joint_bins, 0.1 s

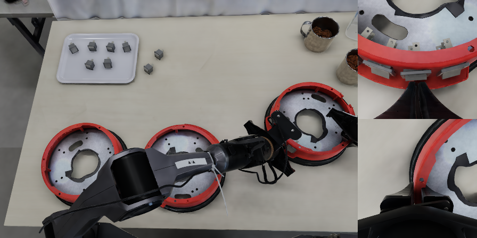R joints -16 103 -53 0 45 23, 282 -377 56, -3 -1 -100, 62 78 -3, 9. L joints -65 130 -90 17 22 -26, 263 -191 56, 35 -45 -82, -79 -61 0, 2. Camera 0 1 853, 38 8 -92, 6 -100 -7

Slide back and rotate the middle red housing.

128 128 128 128 128 128 0 128 128 128 128 128 128 4
